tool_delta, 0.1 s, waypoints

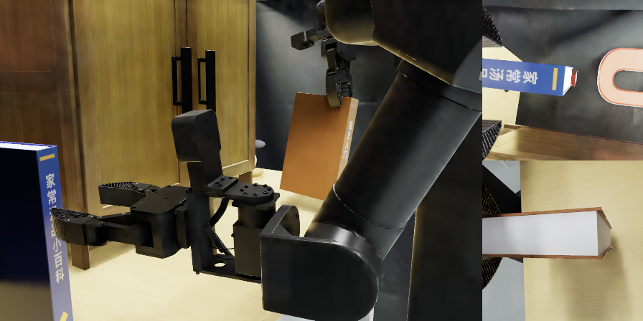R 239 84 1086, 1 96 -29, 64 22 74, 37. L -203 172 543, -91 1 42, 42 -10 90, 75. Camera 352, 0 20 98, 100 0 0

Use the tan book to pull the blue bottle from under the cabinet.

R462493497524508517463 L485529479492486474501
